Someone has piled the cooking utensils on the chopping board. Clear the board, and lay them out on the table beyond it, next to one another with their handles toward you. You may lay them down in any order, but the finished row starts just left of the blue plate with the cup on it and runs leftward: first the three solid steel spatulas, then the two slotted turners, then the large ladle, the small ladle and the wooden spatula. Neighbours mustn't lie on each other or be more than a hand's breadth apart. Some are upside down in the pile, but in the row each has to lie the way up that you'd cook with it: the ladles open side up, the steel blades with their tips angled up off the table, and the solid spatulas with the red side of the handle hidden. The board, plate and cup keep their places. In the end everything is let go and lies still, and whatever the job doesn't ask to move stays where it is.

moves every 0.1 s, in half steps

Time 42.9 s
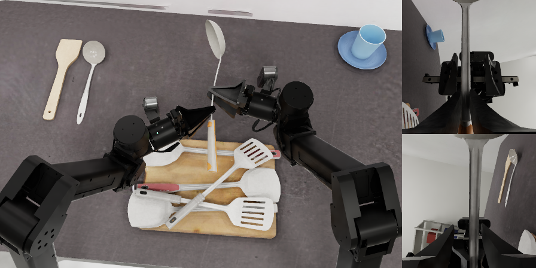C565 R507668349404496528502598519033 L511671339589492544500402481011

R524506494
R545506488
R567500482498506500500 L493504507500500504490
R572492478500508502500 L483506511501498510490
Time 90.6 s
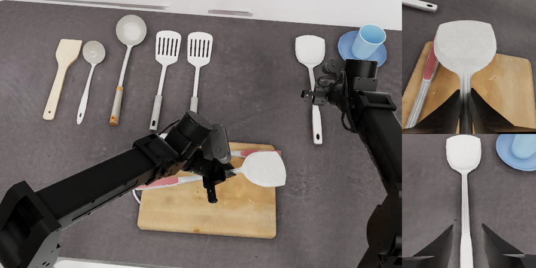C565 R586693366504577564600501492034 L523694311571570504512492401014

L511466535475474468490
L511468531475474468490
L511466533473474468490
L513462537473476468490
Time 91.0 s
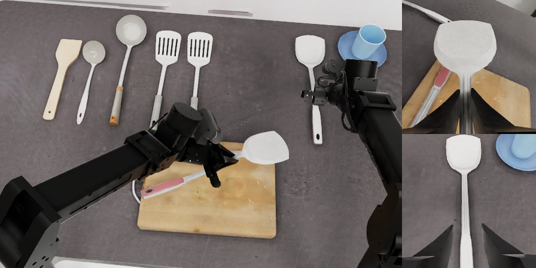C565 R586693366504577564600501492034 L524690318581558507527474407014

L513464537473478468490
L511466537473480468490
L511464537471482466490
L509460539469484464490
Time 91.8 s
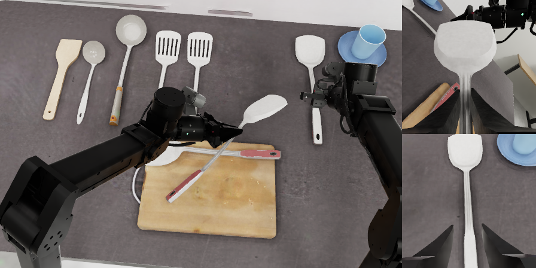C565 R584693364502576564599506490034 L527682333595529512530431434014

R446482472515502533500 L510450543469492464490
R439478469519504537500 L510450545469496466490
R437476469519504539500 L508450546469498466490
R437474469519504541500 L506452546467500467490
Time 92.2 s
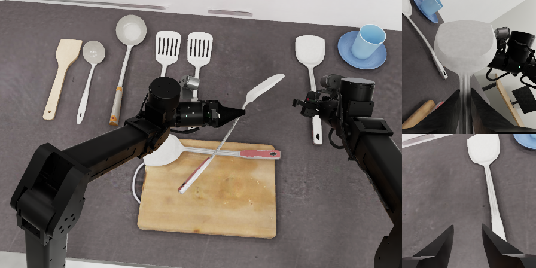C565 R573690356487569571595529489034 L528676341598513513517414452014

R437474469519504541500 L508452546465502469490
R437474469519506541500 L508452548465506469490
R437472469519506541500 L506452548465508471490
R437472467521504540500 L504454548465510471490
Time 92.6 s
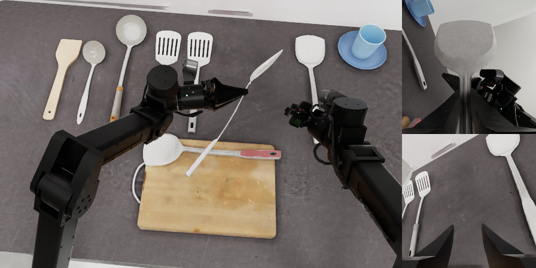C565 R563687350476558578586549490034 L530671350599499510502405470014

R437470467521504540500 L504454548465510471490
R437470467521504540505 L502466528478506480490
R439468467519506541505 L499480508489502491490
R441468467519506541500 L500486500
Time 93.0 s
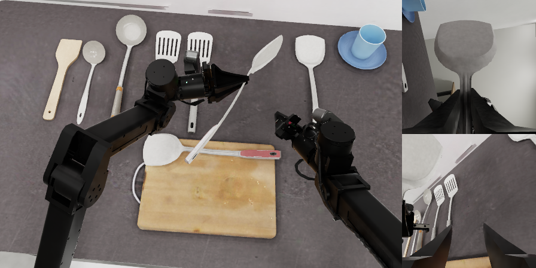C565 R551684342466542584571570494038 L531666356599489507490402486014

R443468467519506541500 L500488500
R445468466521506540500 L500488500
R445468466521506540500 L500488500
R445468466521508540500 L500490500
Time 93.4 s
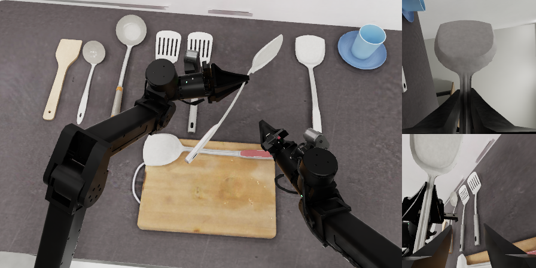C565 R538680334459522589549587501039 L531666356599488507489402486014

R447466464521508540500 L500492500
R453468466519508539500 L500494500
R461474471515506533500 L500496500
R468478479512506527500
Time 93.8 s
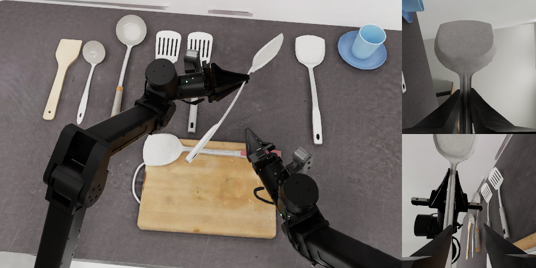C565 R528675328459504591529595509039 L531665356599488507489402486014

R485488487509504517500
R487490489507504513500
R487492489507504511500
R485494487505502512500
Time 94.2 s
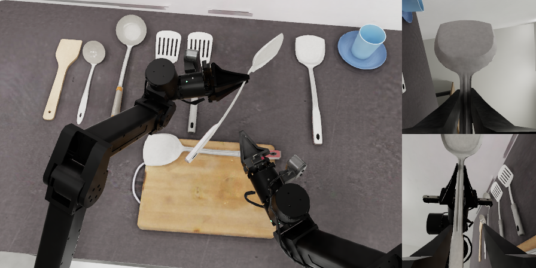C565 R525673326461497592521597512039 L531665356599488507489402485014

R489496489505502510500
R489496491505502508500
R489496491505502508500
R491496491505502508500
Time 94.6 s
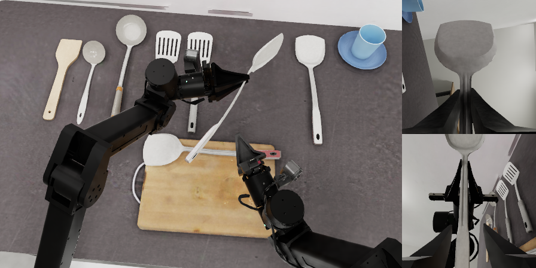C565 R522672324462491592514598515039 L531665356599488507489402485014

R491498491502502506500
R496500494
hold
R502504500
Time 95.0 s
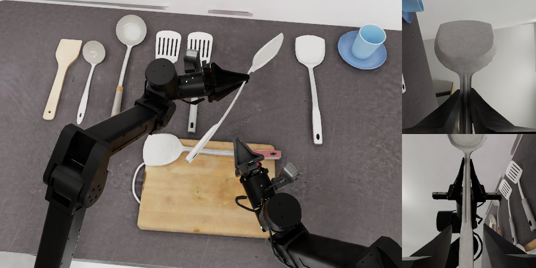C565 R521672323463490592512598516039 L531665356599488507489402485014

R502504498
hold
hold
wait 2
R496494522
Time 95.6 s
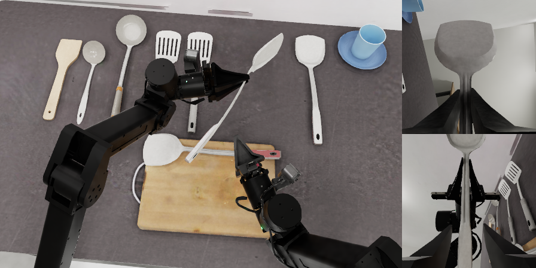C565 R522672323463490592512598516039 L531665356599488507489402485014

R490490545498498502500
R485492561
R481496564494494500500
R479500556496494500500
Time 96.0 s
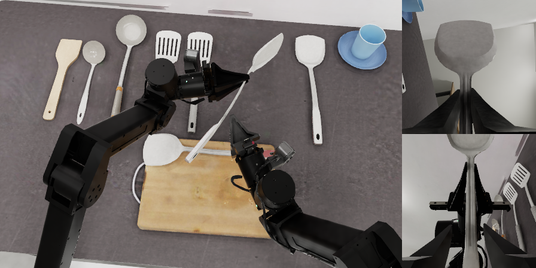C565 R519669335463489592511598516039 L531665356599488507489402485014

R478504548496496500500
R486506527
R495504510
R500506502498498500462
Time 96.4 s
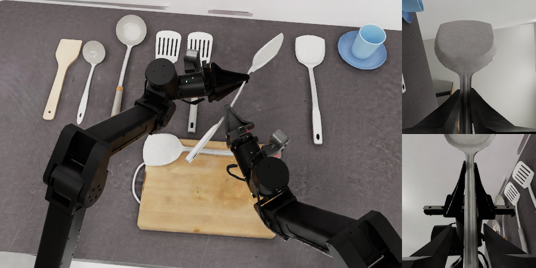C565 R517669339462490592511598515031 L531665356599488507489402485014

R500506500498498500462
R500504500498498500477
R498502500498498500486
R498502500498498500486
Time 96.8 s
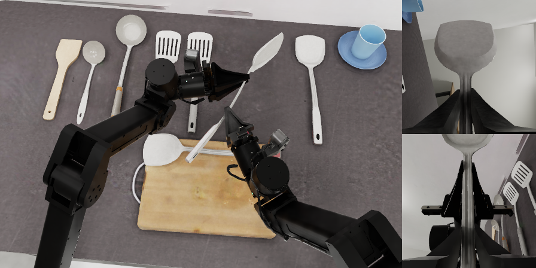C565 R517669339462490592511598515016 L531665356599488507489402485014

R498502500498498500486
L500500500500502500522
L500500498500502500522
L500502498500502500518
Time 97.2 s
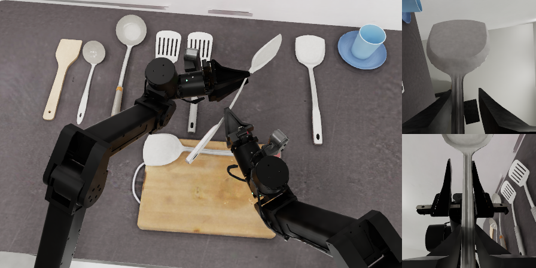C565 R517671339461493592511598513016 L531664356599487507488402485033

R500492500 L500506500
R500490500 L500506500
R500492500 L500506500
R502492500 L500506500
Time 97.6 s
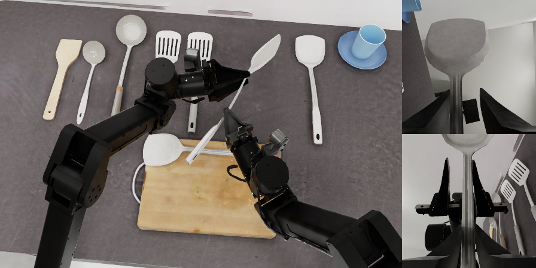C565 R516671339460493592511599513016 L531664355599487507488402485035

R502492500 L478508500
R502492500 L458510497
R506500505500500496490 L433510495498494500500
R513506511497500488490 L425502490500492500500
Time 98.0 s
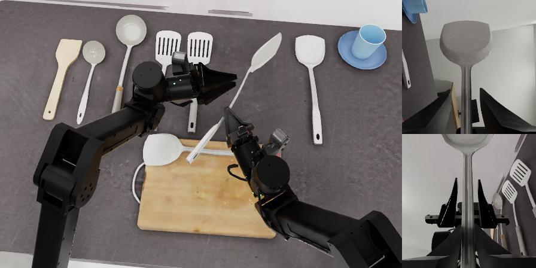C565 R517670340460492591512598513016 L522667355599488509489402486035

R513510513495498486490 L439498489500492500500
R515518515490498481490 L439500487498486500500
R517522517488496477490 L434502483496480500500
R522524518488496473490 L429500486496476500500
